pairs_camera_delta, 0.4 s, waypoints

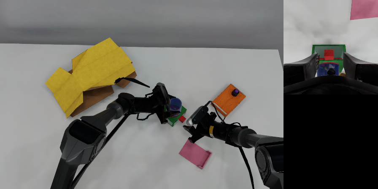R 191 114 1048, -50 -9 86, -68 66 -32, 43. L 129 44 1049, 85 3 52, -22 -89 40, 55. Camera 1065, 1 -41 -91

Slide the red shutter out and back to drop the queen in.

R: position x=-6 y=-11 z=+6 rotation rx=-0.1 ry=+0.9 rz=-0.8 grip=-1 | L: position x=+1 y=+3 z=+3 rotation rx=-0.6 ry=-0.5 rz=+0.3 grip=-41
